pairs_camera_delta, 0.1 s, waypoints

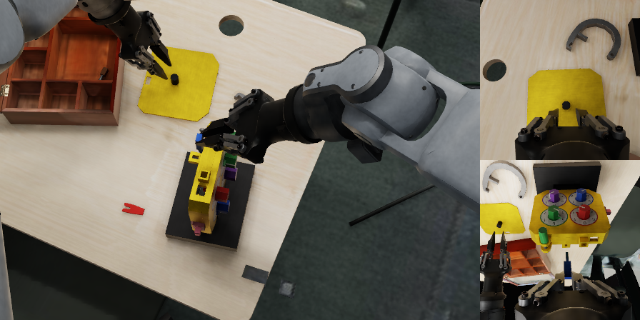R -51 -28 848, -70 14 70, -22 90 -39, 12. L -133 -161 1121, 37 43 82, -19 90 -39, 28. Camera 1015, 0 -39 -92

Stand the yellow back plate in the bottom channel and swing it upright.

R: position x=-6 y=+2 z=+6 rotation rx=+0.1 ry=+0.0 rz=-0.3 grip=-12 | L: position x=+1 y=+1 z=+1 grip=+1
